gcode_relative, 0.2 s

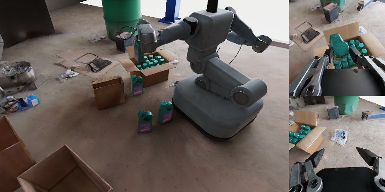R 297 -337 361, 78 20 -59, 25 -97 -1, 101. L 473 284 476, 63 -32 -71, -45 -89 0, 48. Camera -709 1080 1105, 60 -43 -68, -58 -81 0

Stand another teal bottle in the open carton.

T2 G91 G1 X31.6 Y-29.7 Z-2.5 A-0.2 B0.3 C0.9 S4.5
